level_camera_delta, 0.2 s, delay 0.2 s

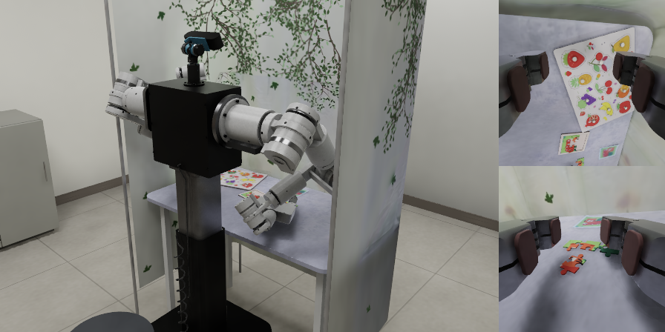R 153 823 1868, 25 15 96, 94 20 -28, 68. L -237 752 2179, 17 97 20, 64 -26 73, 102. Camera 869, 0 34 94, 100 0 0

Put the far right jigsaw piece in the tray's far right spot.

R500511501500500500499 L500500500500500500500
